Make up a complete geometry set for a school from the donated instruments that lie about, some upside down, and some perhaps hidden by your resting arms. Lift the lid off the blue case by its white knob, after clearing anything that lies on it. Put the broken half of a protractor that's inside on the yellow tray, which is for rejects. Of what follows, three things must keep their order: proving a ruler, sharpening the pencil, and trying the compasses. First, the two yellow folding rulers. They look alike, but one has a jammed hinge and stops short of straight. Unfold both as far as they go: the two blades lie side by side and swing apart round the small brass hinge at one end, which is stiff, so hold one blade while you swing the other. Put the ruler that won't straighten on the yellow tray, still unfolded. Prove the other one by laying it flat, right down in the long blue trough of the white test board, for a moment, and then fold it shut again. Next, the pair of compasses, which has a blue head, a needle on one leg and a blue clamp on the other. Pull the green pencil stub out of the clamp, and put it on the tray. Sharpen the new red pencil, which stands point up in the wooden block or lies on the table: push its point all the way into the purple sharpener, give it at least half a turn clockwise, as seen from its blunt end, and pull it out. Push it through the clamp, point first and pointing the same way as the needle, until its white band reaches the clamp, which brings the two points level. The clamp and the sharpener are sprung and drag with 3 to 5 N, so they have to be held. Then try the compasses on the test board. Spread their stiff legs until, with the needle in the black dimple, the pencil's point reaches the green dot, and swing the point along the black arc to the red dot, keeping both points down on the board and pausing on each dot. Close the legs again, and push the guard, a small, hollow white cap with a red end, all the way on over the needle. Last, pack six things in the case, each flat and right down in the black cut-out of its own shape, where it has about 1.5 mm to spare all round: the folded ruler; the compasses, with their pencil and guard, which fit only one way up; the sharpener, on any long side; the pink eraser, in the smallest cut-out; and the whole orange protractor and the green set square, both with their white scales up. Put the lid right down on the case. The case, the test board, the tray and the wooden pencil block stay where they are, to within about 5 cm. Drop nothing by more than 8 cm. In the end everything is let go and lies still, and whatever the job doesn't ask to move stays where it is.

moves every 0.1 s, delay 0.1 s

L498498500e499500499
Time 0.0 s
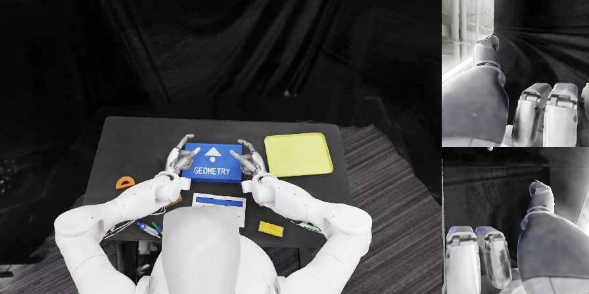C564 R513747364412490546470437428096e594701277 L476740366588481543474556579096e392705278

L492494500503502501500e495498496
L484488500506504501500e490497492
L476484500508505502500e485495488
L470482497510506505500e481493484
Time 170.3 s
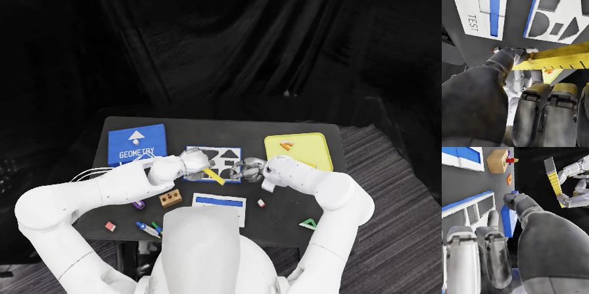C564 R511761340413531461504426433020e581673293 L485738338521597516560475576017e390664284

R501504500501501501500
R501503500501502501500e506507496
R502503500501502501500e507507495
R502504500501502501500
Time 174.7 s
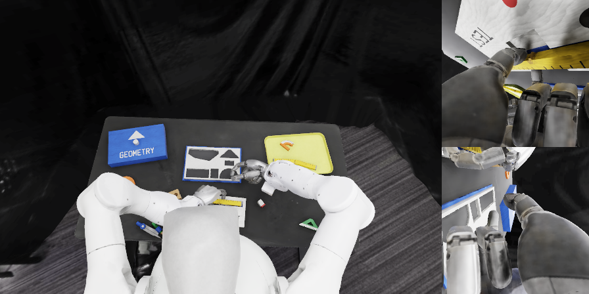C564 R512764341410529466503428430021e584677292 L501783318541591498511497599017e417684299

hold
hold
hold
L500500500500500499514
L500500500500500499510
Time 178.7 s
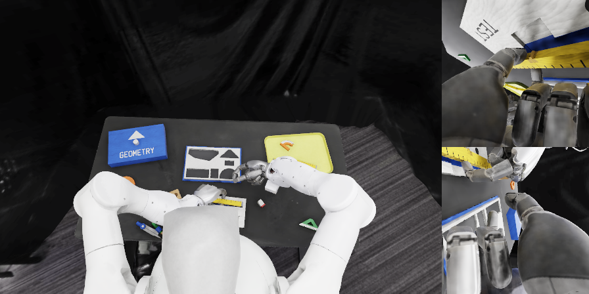C564 R514763337415529456505421439024e583675292 L501779318541591498512497599017e416680299

R503499496496497498500 L501485503502503501500e503483501
R502498496496497499500 L501485503502503501500e505482502
R503498495496497499500 L501486503502503500500
R502499497497498499500 L500492503
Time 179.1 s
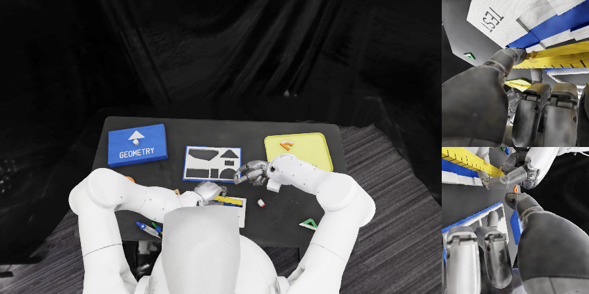C564 R516763335418528450505417444024e582674293 L501773319540592498517495598017e416674299

R503499496495497498500 L500492505503505501500
R505498492492494497500 L501489507505510501500
R505497491492494496500 L501488508505510501500
R504497492493495497500 L501489508505509502500e506484500
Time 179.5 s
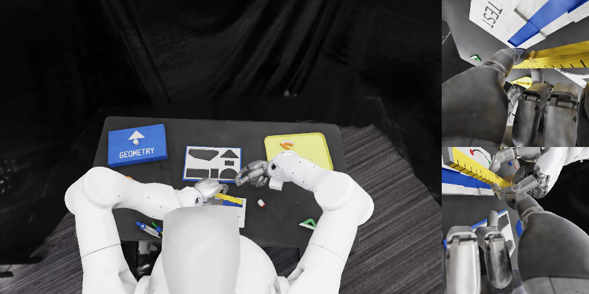C564 R518762332423527442505412452024e581673294 L501769321538592498527490596017e415670299

R505497493493495497500 L501490508505509502500e507484500
R505498493493495497500 L501491507504509501500
R503498494494496498500 L501492505503507501500
R503498495495496498500 L501492505503506501500
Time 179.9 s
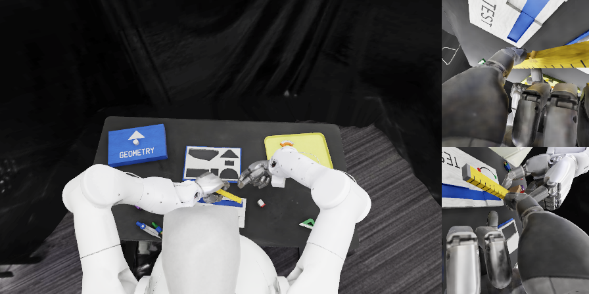C564 R520761329429524434504408462024e578672295 L502765324536593499540486590017e417665299

R503499495495496498500 L501493505504506501500
R502499495496497498500 L500494505503506501500
R502499495496497499500 L500494504502505500500
R502498496496497499500 L501495504503504500500
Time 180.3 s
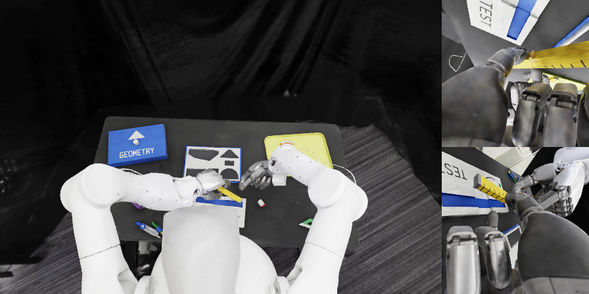C564 R521760327433521429503405468024e577672296 L502762325534594500549483586017e417662298

R502499496497498498500 L501495504503504501500
R502499498498498499500 L501496503502503501500
L500497503501503500500
L500496502501503500500
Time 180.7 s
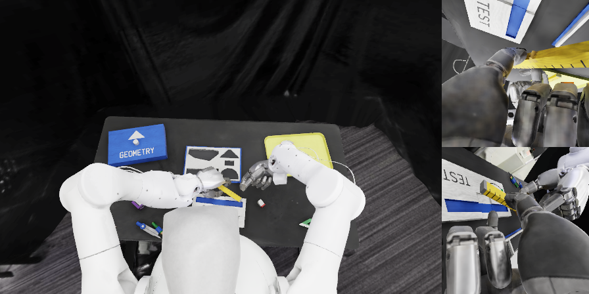C564 R522760326436520426503404472024e575672296 L502761327533594501553481582017e418661298

L500496503502503500500
L501497502502503500500
L501497502501502500500
L500497503501503500500
